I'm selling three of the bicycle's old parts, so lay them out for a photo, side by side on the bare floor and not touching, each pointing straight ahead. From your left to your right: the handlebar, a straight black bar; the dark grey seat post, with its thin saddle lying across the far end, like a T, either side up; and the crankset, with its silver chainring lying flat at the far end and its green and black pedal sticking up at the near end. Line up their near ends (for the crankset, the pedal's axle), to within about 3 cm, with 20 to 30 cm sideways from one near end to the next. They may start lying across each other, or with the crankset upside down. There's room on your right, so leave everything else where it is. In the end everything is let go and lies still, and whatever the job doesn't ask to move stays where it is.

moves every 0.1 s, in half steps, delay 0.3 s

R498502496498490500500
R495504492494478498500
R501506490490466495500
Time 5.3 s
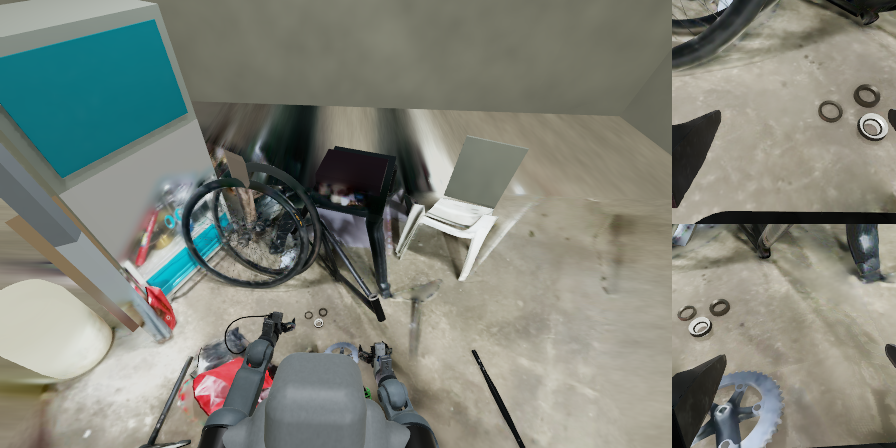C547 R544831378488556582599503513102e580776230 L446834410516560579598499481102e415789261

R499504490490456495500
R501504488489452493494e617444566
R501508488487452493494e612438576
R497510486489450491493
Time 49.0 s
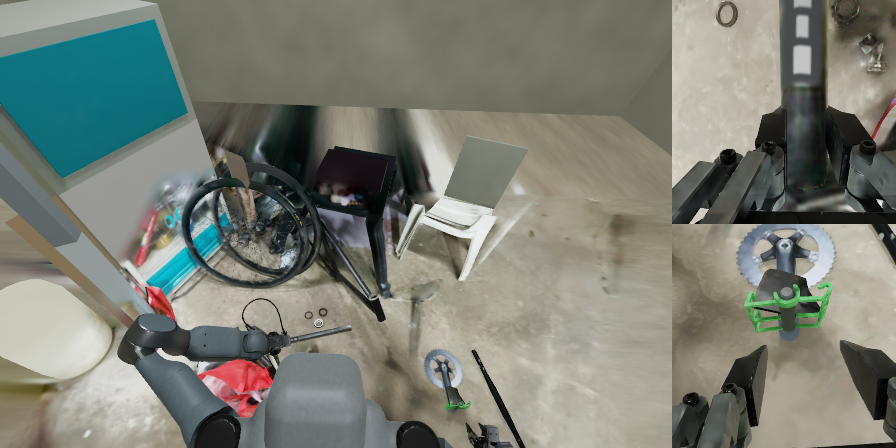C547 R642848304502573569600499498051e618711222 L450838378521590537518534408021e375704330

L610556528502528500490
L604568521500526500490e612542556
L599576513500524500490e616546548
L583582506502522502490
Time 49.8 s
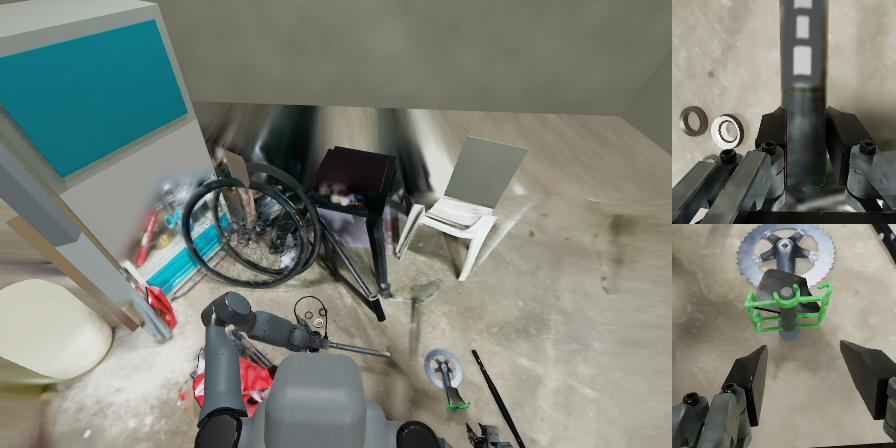C547 R642848304502573569600499498051e618711222 L493862385534590527482535408021e416719355

L525566506502506500490e552550492
L507558508
L500550506
L498536506
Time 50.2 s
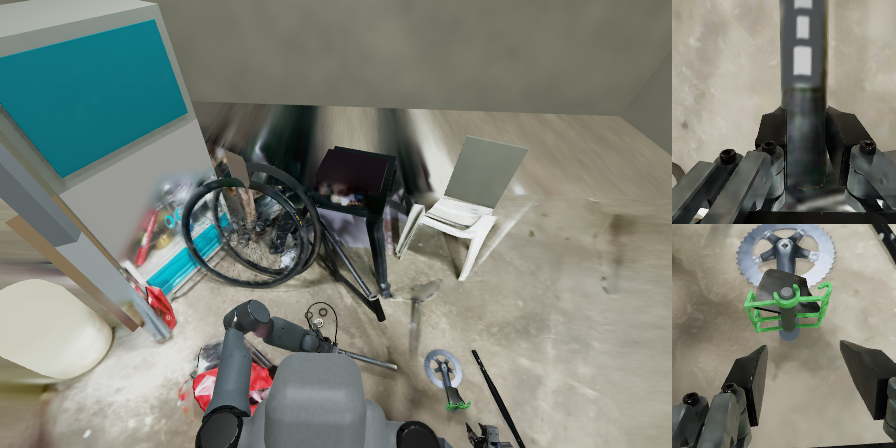C547 R642848304502573569600499498051e618711222 L503875384537590524474534410021e428730355

L497526508
L491514509
L493504509
L495500508
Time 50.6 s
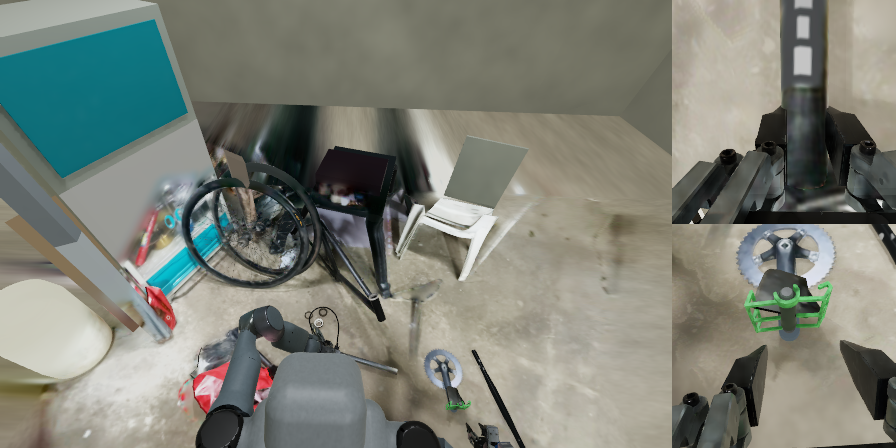C547 R642848304502573569600499498051e618711222 L505885383537590523474534410021e439735354

L494500506
L494500506
L496500506
L496500506
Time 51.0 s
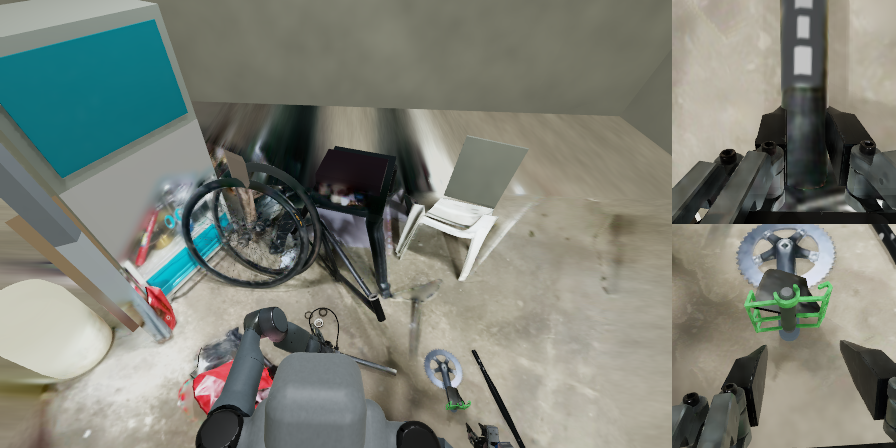C547 R642848304502573569600499498051e618711222 L505886384537590524473534410021e443735354

L496498506
L496498506
L496500504
hold
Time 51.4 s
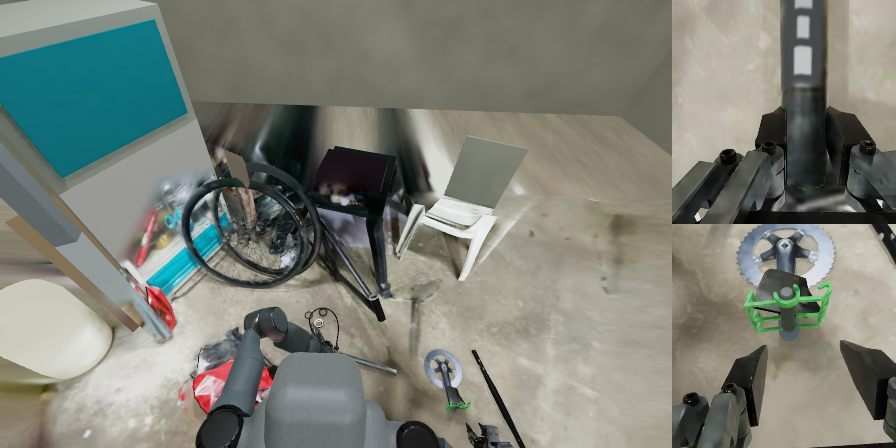C547 R642848304502573569600499498051e618711222 L505887384537590524473535410021e443735354

hold
hold
hold
L502500498500502500533
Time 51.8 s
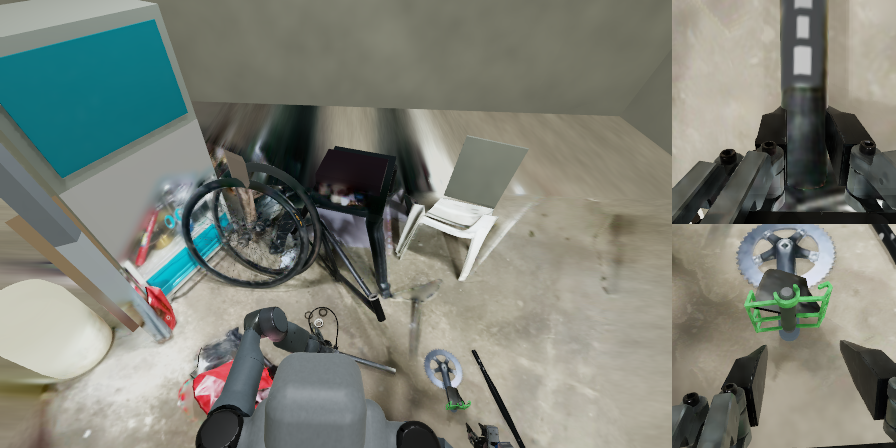C547 R642848304502573569600499498051e618711222 L504887385536590524473535410021e443735354

L502500498500502500533
L502500498500500500528
L502502494498500500510
L501502492
L500502494
L500502496
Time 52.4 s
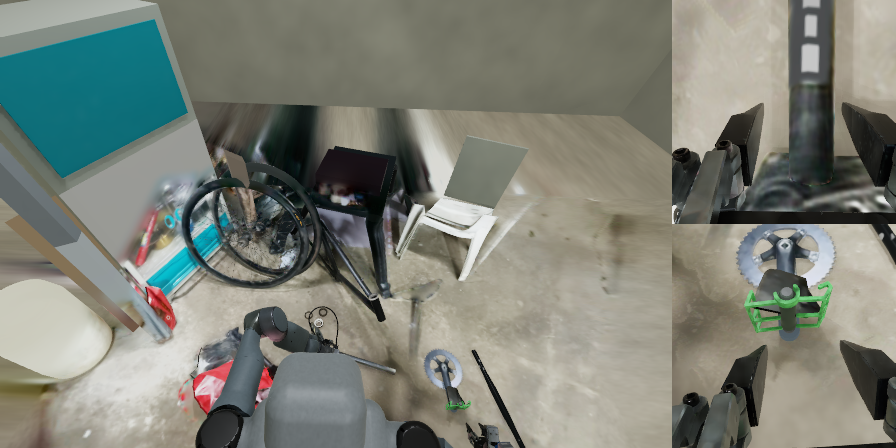C547 R642848304502573569600499498051e618711222 L504886386536590525473536411051e443735355

L500502496
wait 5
R475504512500494498500 L491476493
R450508524498486498500 L481454487
R409512545498476500500 L465420486
R388516556496470498500 L454398479e417412516
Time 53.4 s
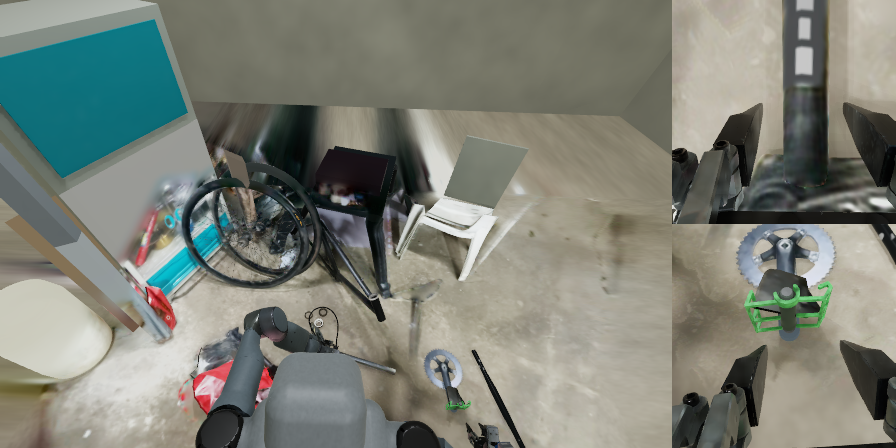C547 R642848304502573569600499498051e618711222 L504886385536590524473535410052e443735355

R372518561496466498500 L440392474498498500500e398408507
R370516564498466498500 L436394471496494498500
R372516561498466498500e517528541 L426402473496492498500
R370516562496466498500e515534541 L412410476496490498500
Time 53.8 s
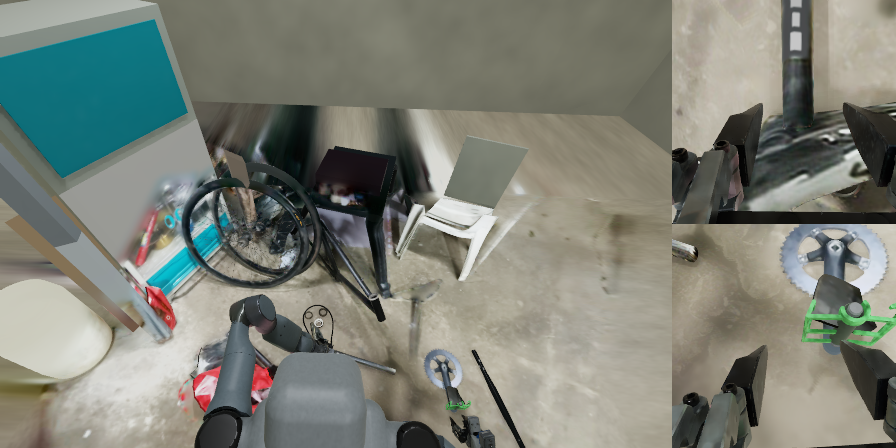C547 R625852312492575566599496516051e622712228 L496871380536590524473534410052e431720358

R372514565498466498505 L398420479496488498500e395422463
R371512568500466498505 L398422479494486496500e392426454
R372514565500466498505 L396426479494484496500
R373512567500466496500 L398424481494486496500
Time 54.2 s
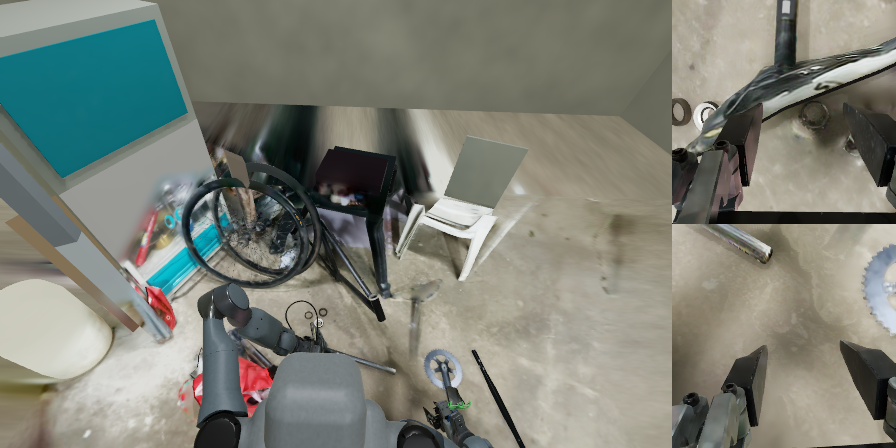C547 R600856323479577560592495539051e625718236 L480852375536591523479532407052e413703355

R375512571500466496500 L400428481494488496500
R373510575500468498500 L405430487496488498500
R377510579502468498500 L419442490498488498500
R380508581502468498500 L433450491498490498500e439462428
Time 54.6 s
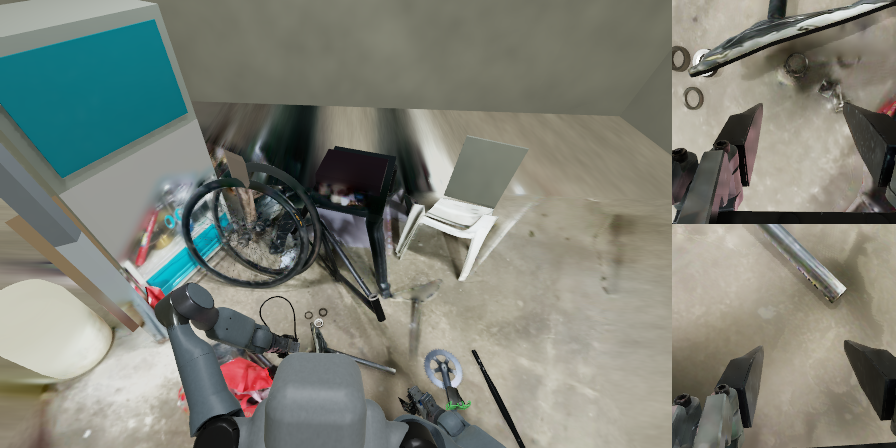C547 R576860334468580551579493560056e625730243 L459838371536591522489527404052e394689344

R386512582502470496500 L451464493498494498500e454476443
R388512586502470496500 L464472501500494498500
R388512586502470498500 L482484501
R394512590502470496500 L492494503
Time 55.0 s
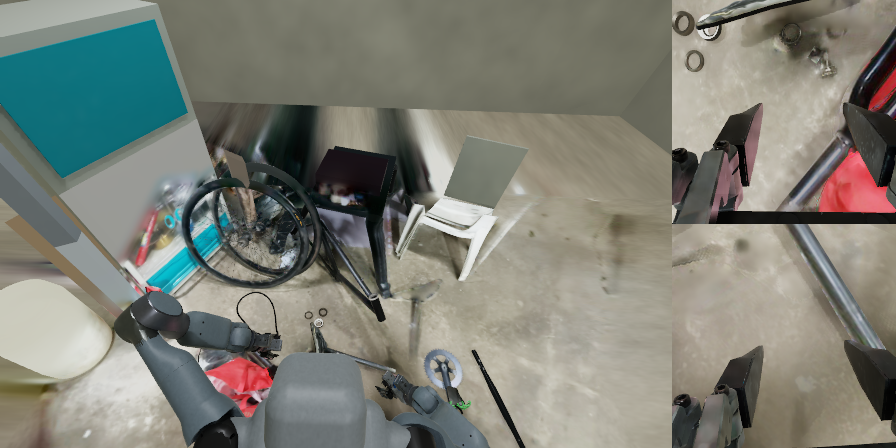C547 R552863348460581542563492577056e618750251 L444828368535591521496524403052e381679331

R400512587502472496500
R402512589502472496500
R421512576502476496500
R435510567502482496500
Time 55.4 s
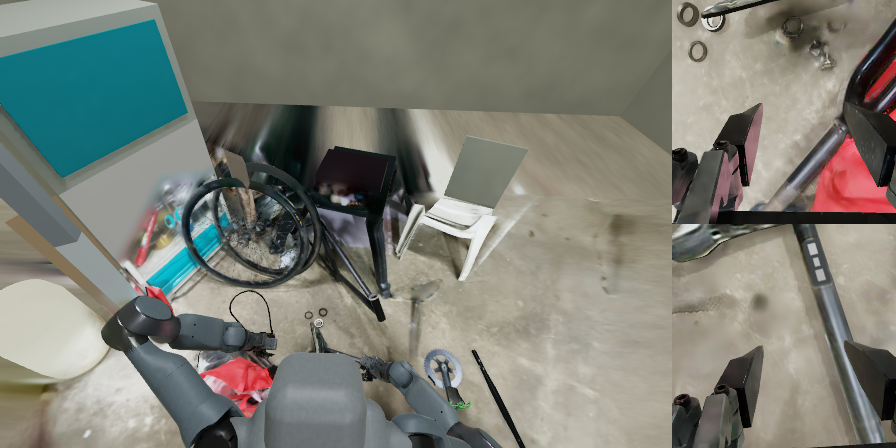C547 R530866363453582533545490589056e608766268 L441825367536591522498524403052e378677327

R459510545502488496500
R468506530502490498500
R487506515
R496502506
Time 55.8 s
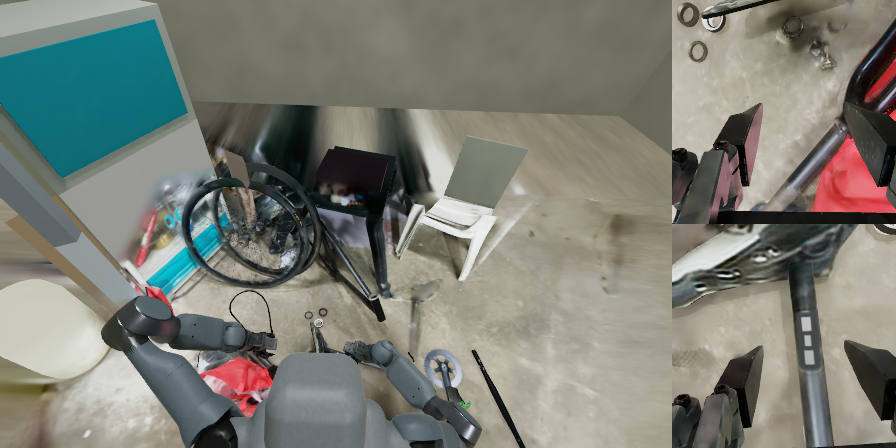C547 R514868377451583526530488595056e598774285 L441825368536591522498524403052e378677327

hold
hold
hold
R484524507
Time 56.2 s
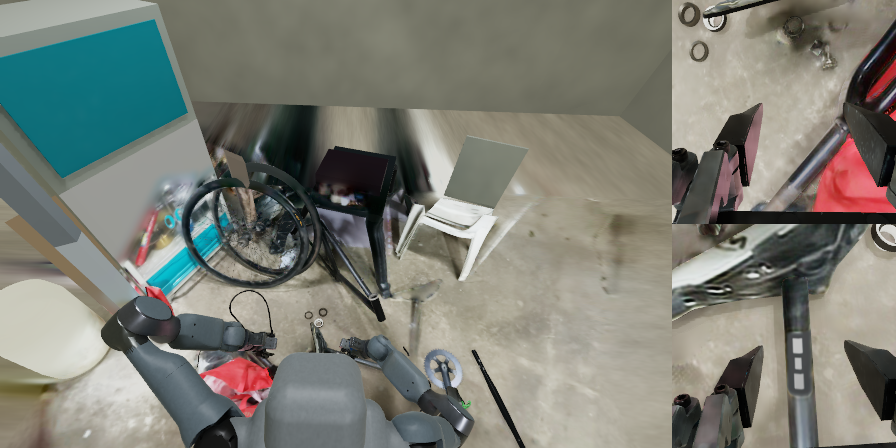C547 R511869380451583525527487595056e594775290 L441825368536591522498524403052e378677327

R469548516
R459556517
R479540512
R487534511
R487532513
R481530509
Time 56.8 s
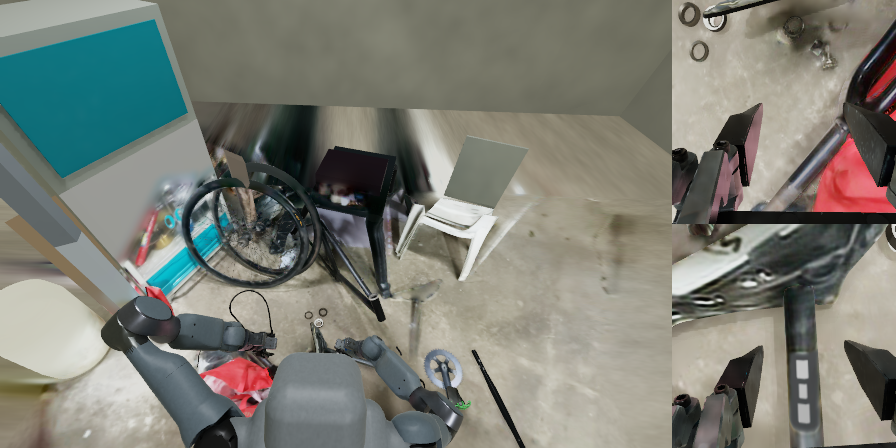C547 R506876382450583525526487596056e588778293 L441825368536591522498524403052e378677327

R487524509498502498500
R491520509
R493514509
R494514504
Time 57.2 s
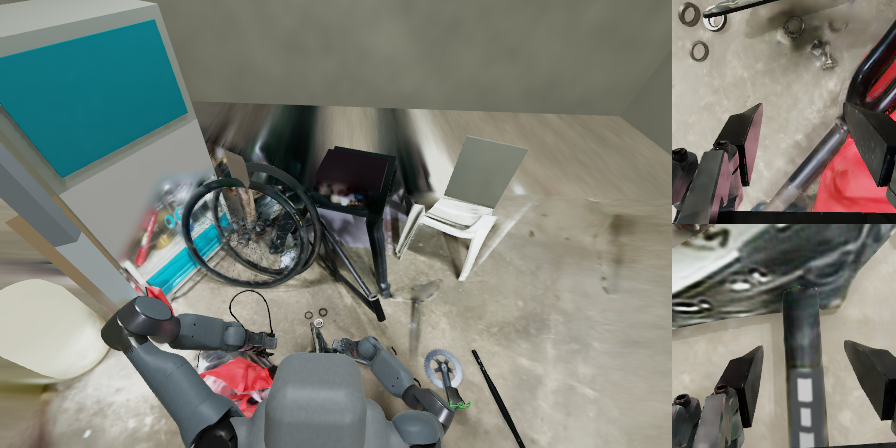C547 R502882384450583525527487596056e583780296 L441825368536591522498524403052e378677327

R492514505
R490512505
R492512507
R496508504500500500460
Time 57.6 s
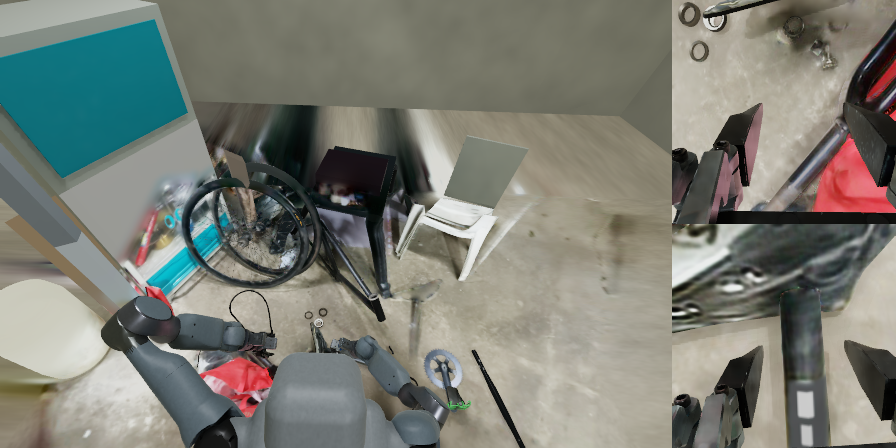C547 R501885385451584525527488595056e580781298 L441825368536591522498524403052e378677327

R498502502500500500460
R500500502500500500460
R498498502500500500472
R498498504502500500477
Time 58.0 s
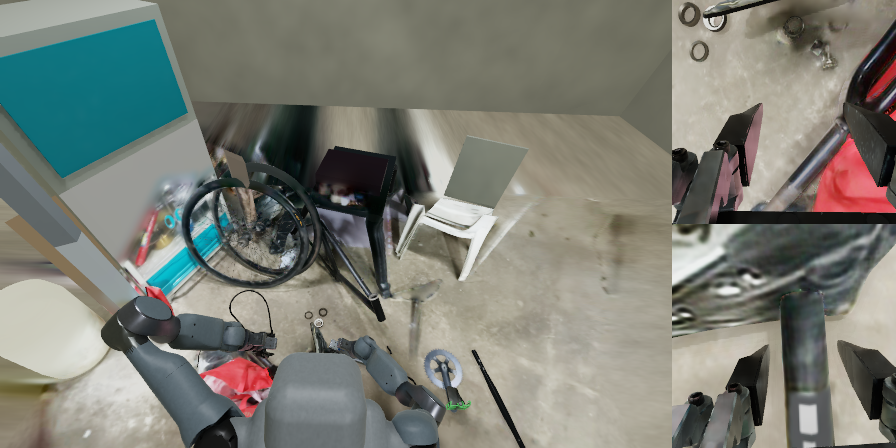C547 R500888386451584524527488595048e578782299 L441825368536591522498524403052e378677327

R498498504502500500478
R498498502500500500479
R500498502500500502479
hold
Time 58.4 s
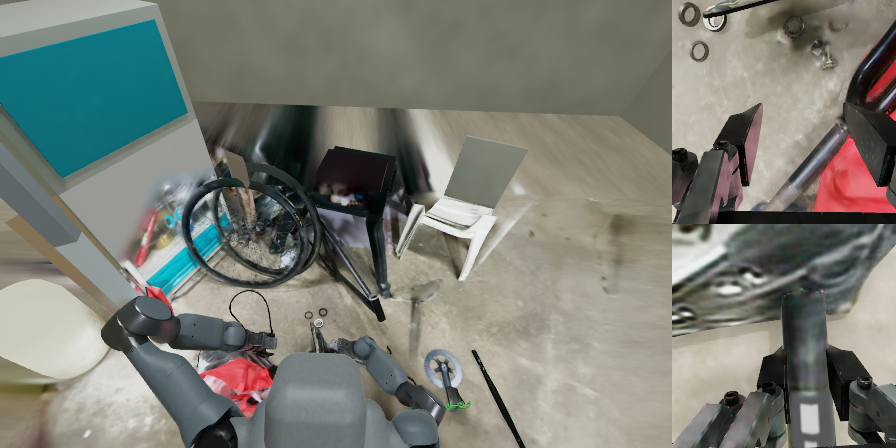C547 R500888386451584524527488596022e577782299 L441825368536591522498524403052e378677327

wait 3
R500476502
R500454502
R494438504
R488434503
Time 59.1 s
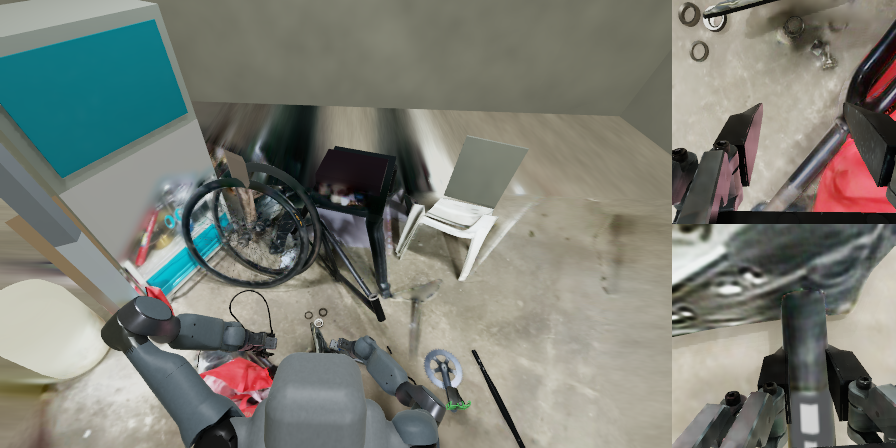C547 R500887385451584524527488596022e578781299 L441825368536591522498524403052e378677327

R488456501
R492480501
R494494498
R496496498
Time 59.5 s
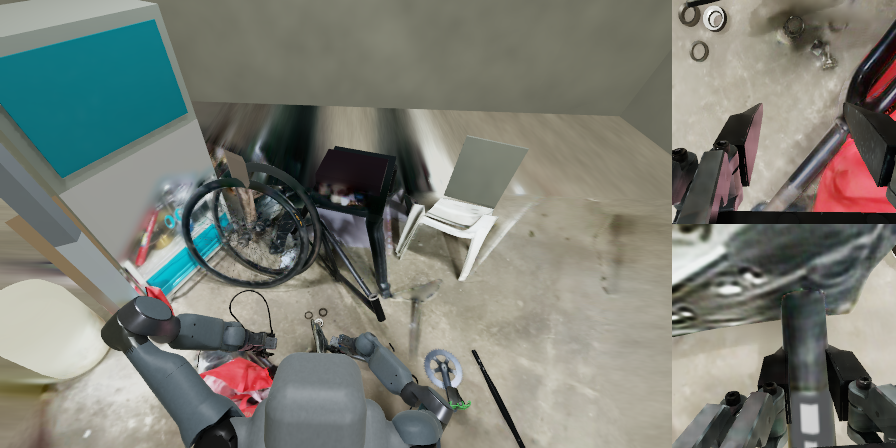C547 R500878386451584524527488595022e582780298 L441825368536591522498524403052e378677327

R496496498
R496498498
hold
hold
hold
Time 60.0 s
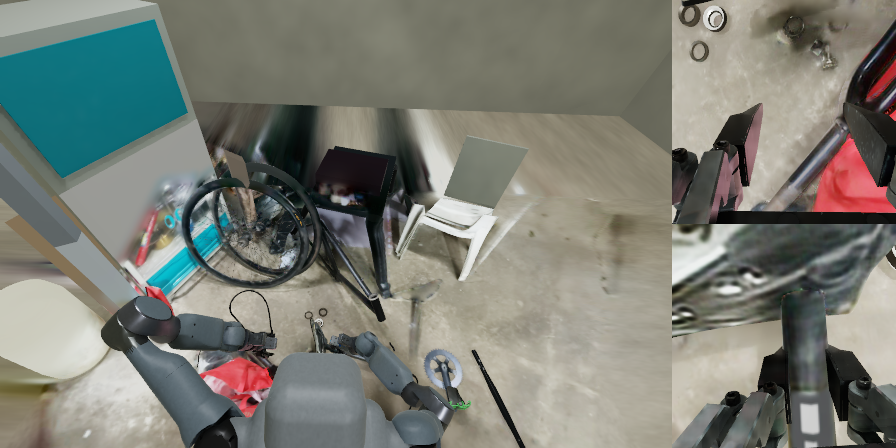C547 R500877386451584524527488596022e583780297 L441825368536591522498524403052e378677327

hold
R524500492500510500490
R549500482500518500490
R588504466500530498490
R607504456500540498490
R617504449500544500490
R617502449500544500490
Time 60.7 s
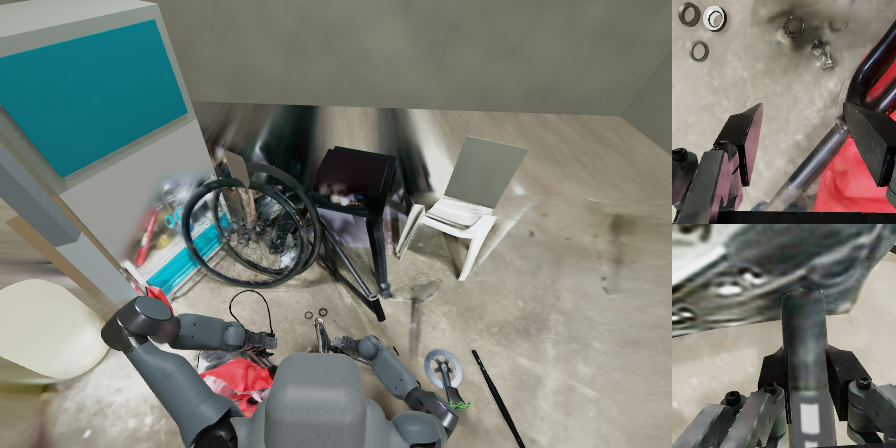C547 R504876384452583527533488594022e586780293 L441825368536591522498524403052e378677327

R621502459500546500490
R624502469500548500490
R629502487500550500490
R632504498500550498490
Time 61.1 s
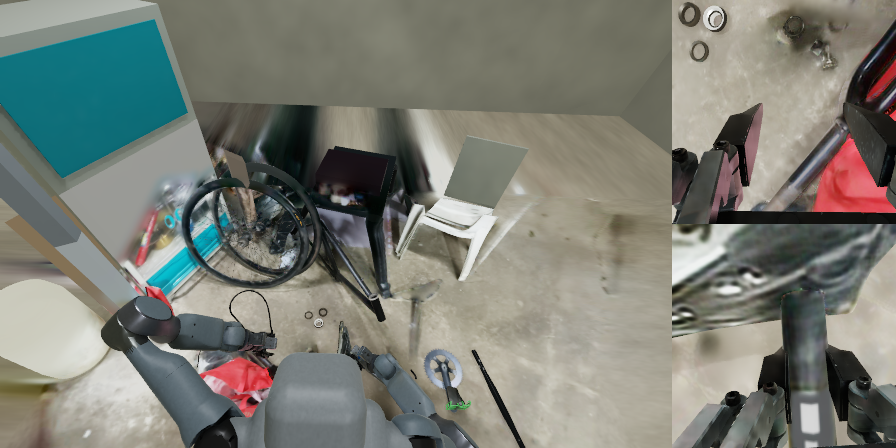C547 R529877375465584542563488577022e595778271 L441825368536591522498524403052e378677327

R634502516502550498490
R626502527500550500490
R625504541500550500490
R624504553500550498490
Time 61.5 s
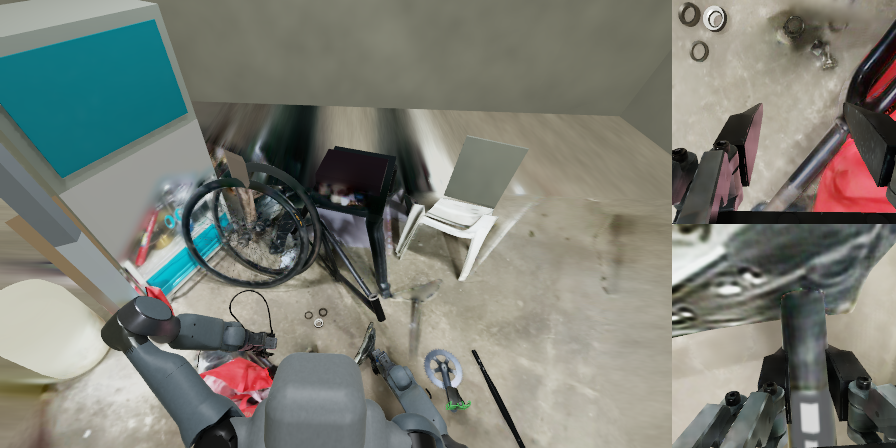C547 R555877374481584552586488550022e595777257 L441825368536591522498524403052e378677327

R598502575500544498490
R573500595502538498490e470526578
R537496602502526500490e477518592
R517498597500516498490
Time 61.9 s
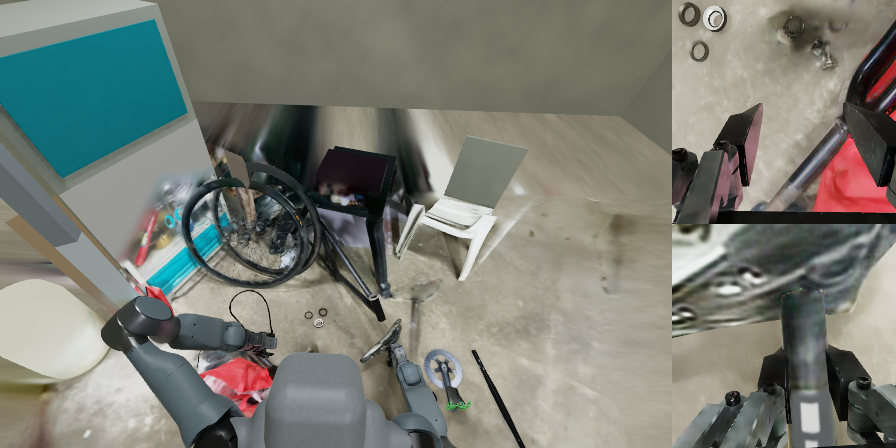C547 R575878380497584554597489522022e590780256 L441825368536591522498524403052e378677327

R500510580500512498490
R499520570500510498490
R503534542e488498559
R506540526e499494544
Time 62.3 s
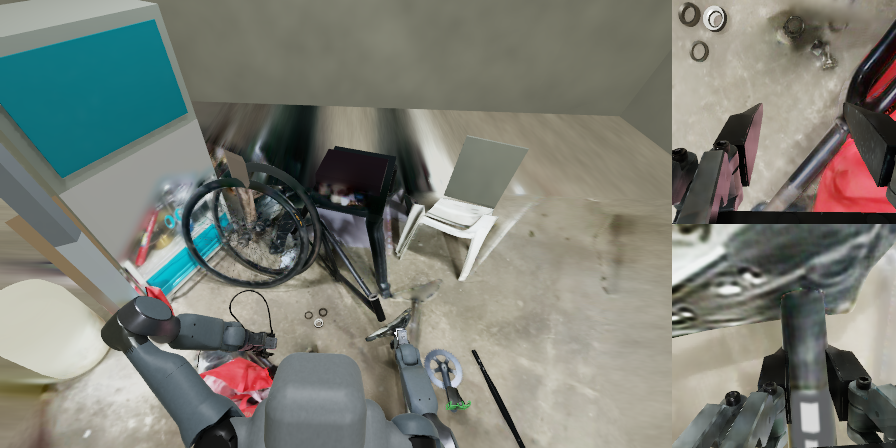C547 R585878398509584554599489502022e583785272 L441825368536591522498524403052e378677327

R509536507
R508530501
R502514502
R500504504
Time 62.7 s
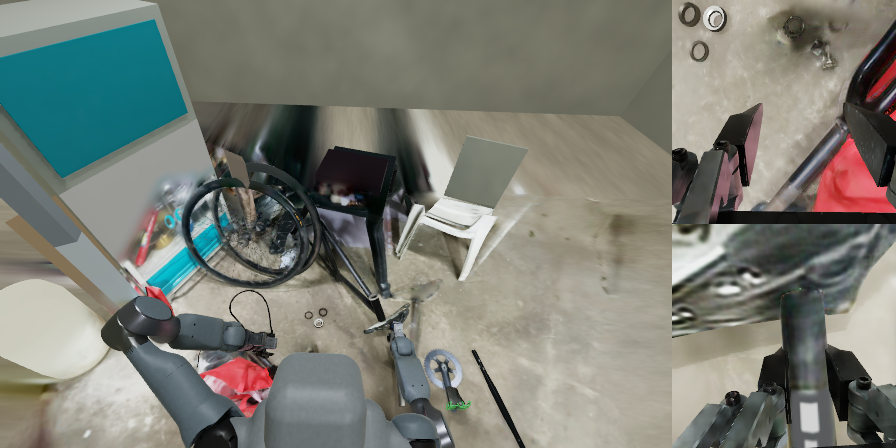C547 R584883408511583554599489497022e579785284 L441825368536591522498524403052e378677327

R500498504
R500498504
R500498504
R502498504
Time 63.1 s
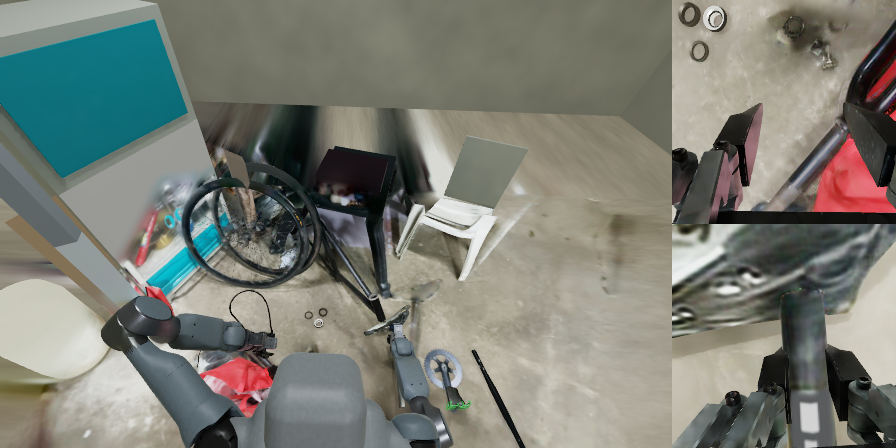C547 R585887408511584553599488497022e579785285 L441825368536591522498524403052e378677327

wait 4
R500500500500502500535
R500500500500502500535
R500500500500502500530
R499506492498500500512
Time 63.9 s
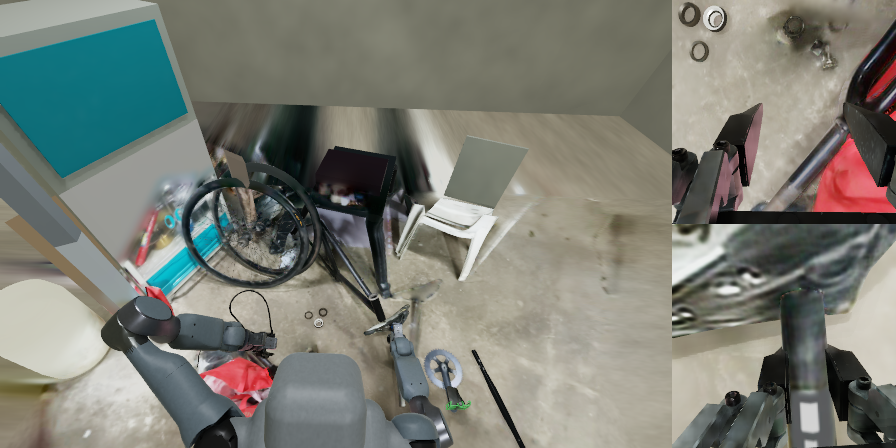C547 R585887408512584554599488497023e579785286 L441825368536591522498524403052e378677327

R499510490
R499508490
R499506492
R500504496
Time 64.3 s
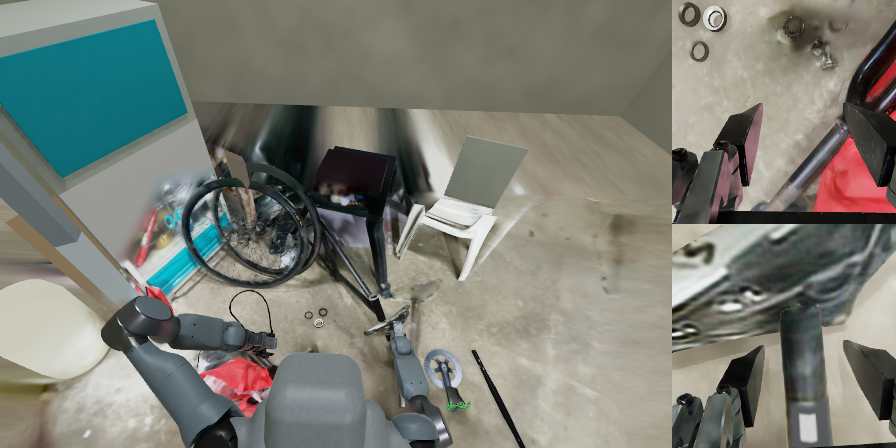C547 R585886410512583555599488497055e578785286 L441825368536591522498524403052e378677327

hold
hold
hold
hold
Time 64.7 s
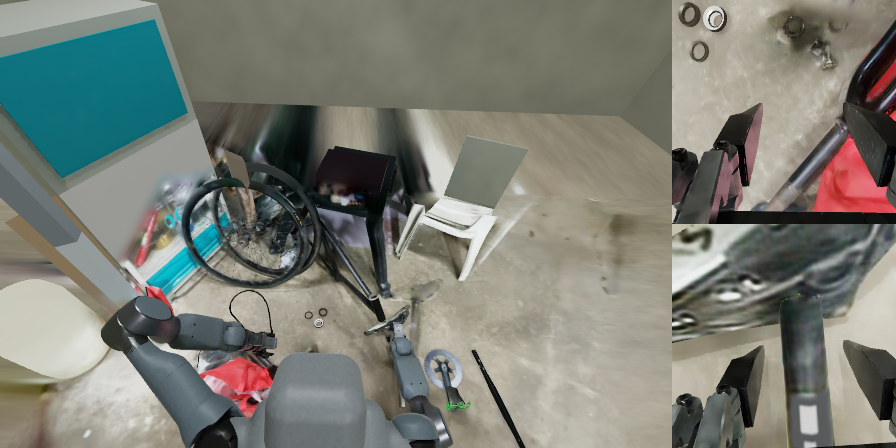C547 R585887408512584554599488497055e579785285 L441825368536591522498524403052e378677327

R497476486
R494454470
R510424451
R526406438498500498500
R559404436496498494500e637420452
R578412440493494490500
R594432435489494489500
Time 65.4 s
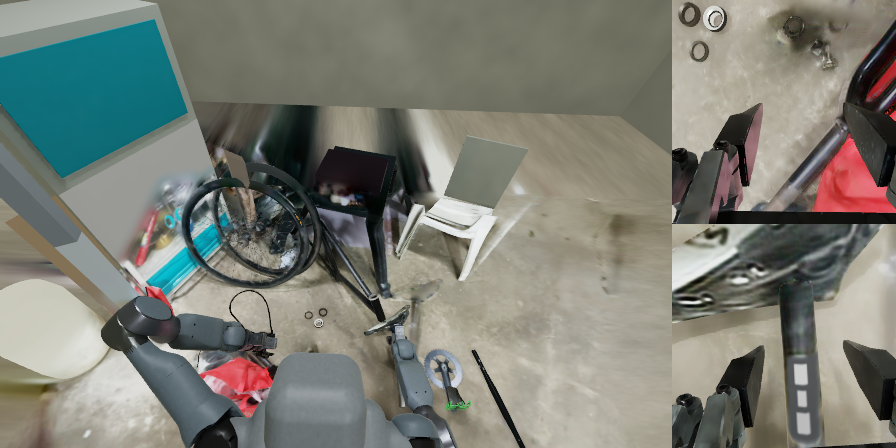C547 R585877401512584552599488496055e585783277 L441825368536591522498524403052e378677327

R589446431487496491500e603392479
R601460429487496489500
R605470426487494491500
R605486422487496491500
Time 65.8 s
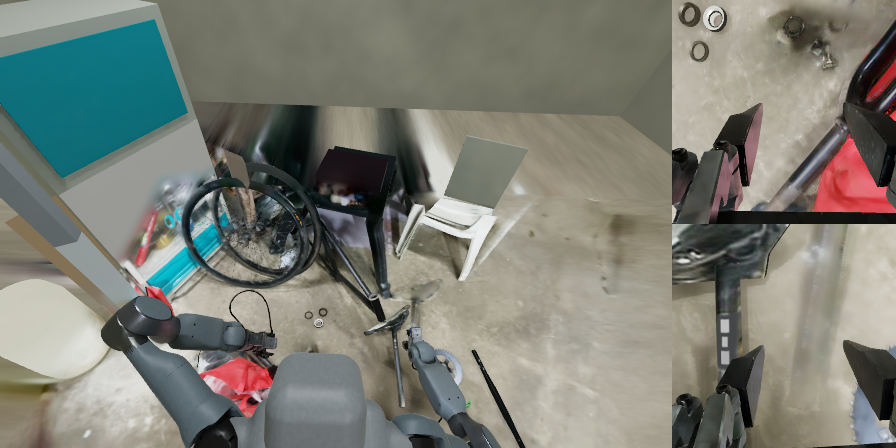C547 R602862388515587547599484498055e609765269 L441825368536591522498524403052e378677327

R613490424489496489500e553396490
R609498422487496491500e548396499
R618502417485496489500
R612506418485498489500
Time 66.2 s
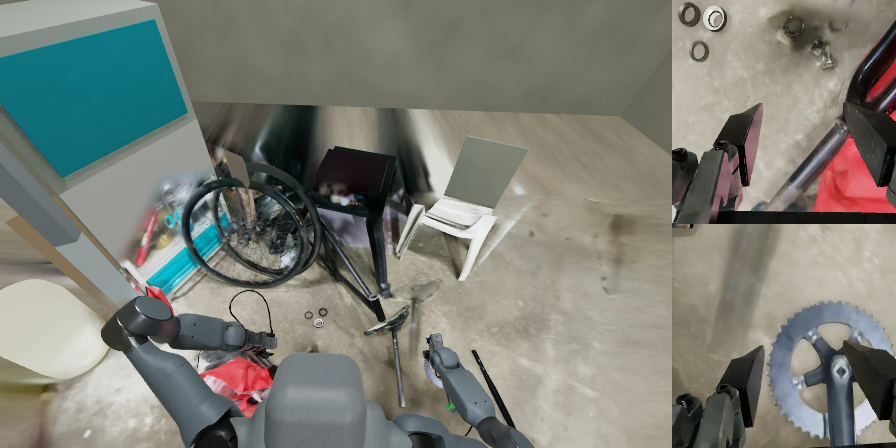C547 R623856374519589540597478502055e622747264 L441825368536591522498524403052e378677327

R614506418485498489500
R614510420487496489500
R618514419487496487500
R614526416487496487500
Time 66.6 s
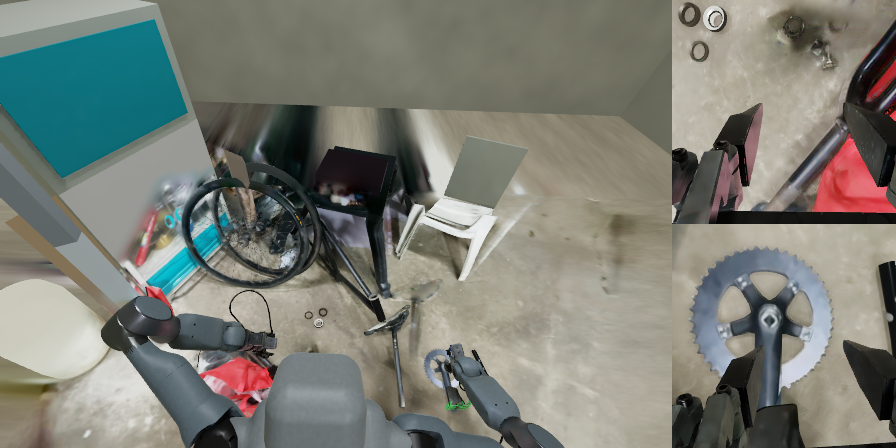C547 R644856359524591533596472507055e629730264 L441825368536591522498524403052e378677327

R612532420487496489500
R609540422487498489500
R605546428489498489500
R584544442491498493500
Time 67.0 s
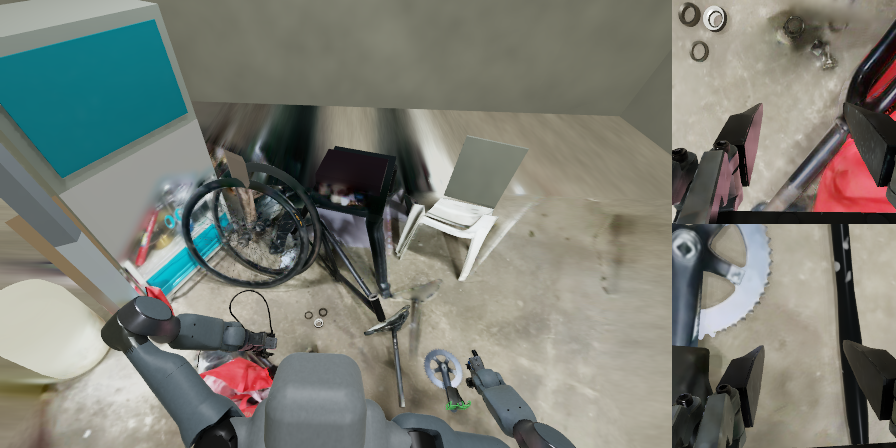C547 R666860344530592527593466513055e631724263 L441825368536591522498524403052e378677327

R573538451493500492500
R554526468496500494500
R536520477
R519508491
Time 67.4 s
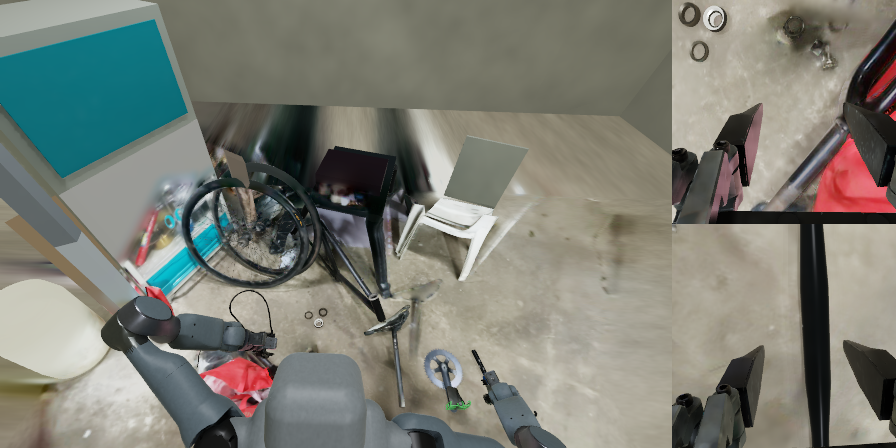C547 R684868331535591521590461518055e629730263 L441825368536591522498524403052e378677327

R508502497
hold
hold
hold
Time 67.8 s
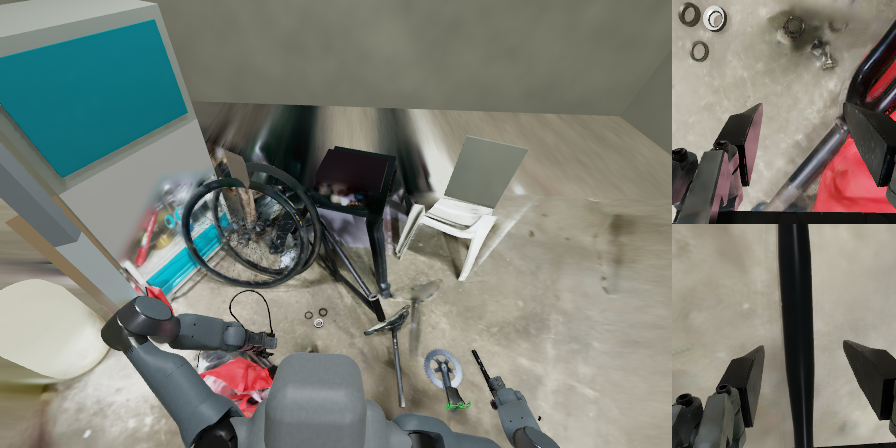C547 R691871327537591519590460519055e628734264 L441825368536591522498524403052e378677327

hold
R509528507498500498494
R517550513498500498494
R517556515500502500495
R521528509
R520520505500502498491
R518522505500502498491
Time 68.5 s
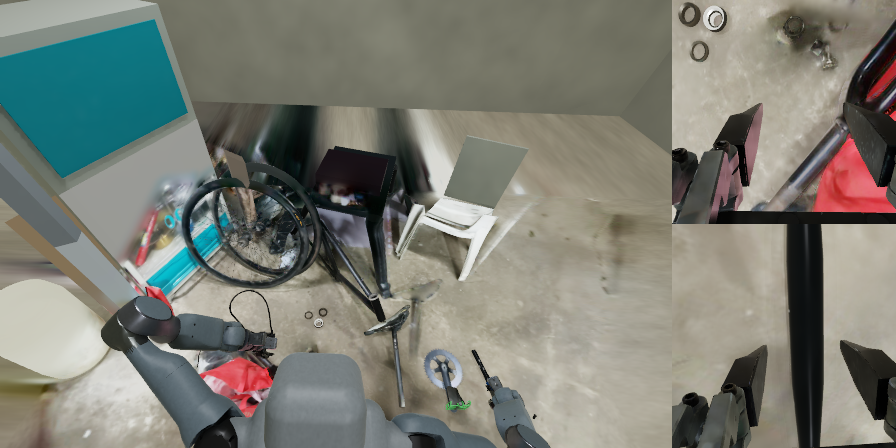C547 R691878329537591519589460520051e625742267 L441825368536591522498524403052e378677327

R512526505500502500494
R514520503
R514514501
R508508501
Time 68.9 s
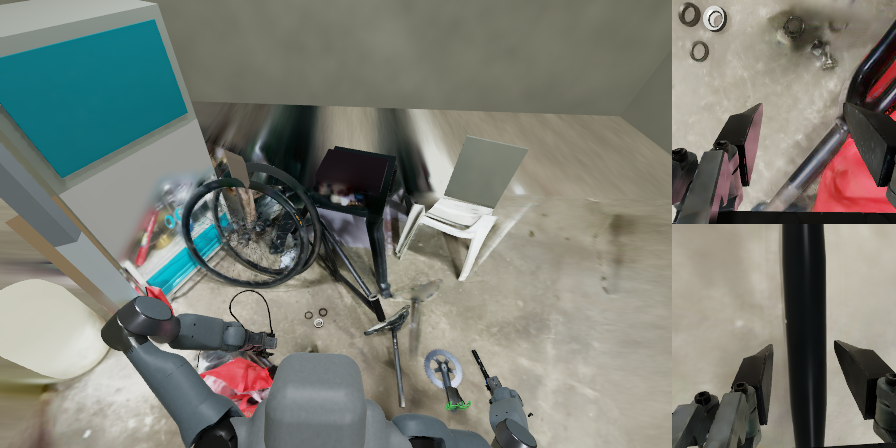C547 R694884330537591519589459520042e621750272 L441825368536591522498524403052e378677327

R506506502500500498492
R508510501500500498492
R506514502500500500494
R506510502
